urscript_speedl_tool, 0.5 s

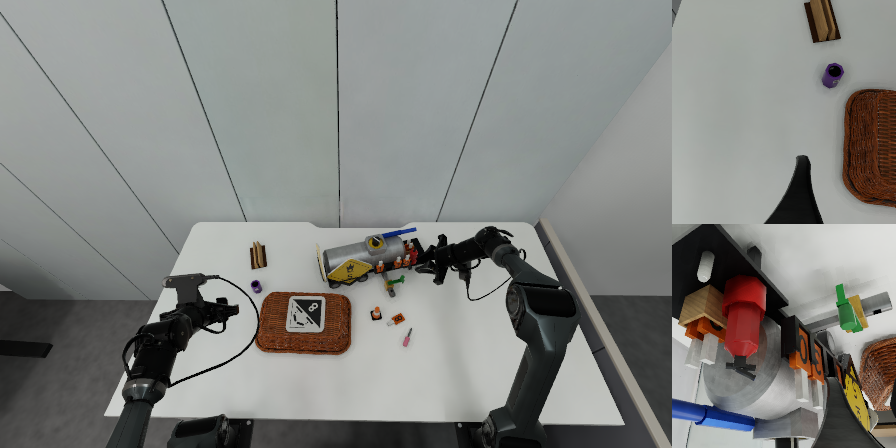R 243 809 496, -61 77 18, -28 0 -96, 32. L -316 699 320, -6 79 61, 99 0 11, 60. Camera 955, -1 77 63, 100 2 0

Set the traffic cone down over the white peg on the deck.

speedl(in_tool([-0.045, 0.151, 0.145, -0.39, 0.10, -0.52]), a=5) # right
rq_move(177) # right
speedl(in_tool([0.000, 0.000, 0.000, 0.00, 0.00, 0.00]), a=5) # left
rq_move(101) # left
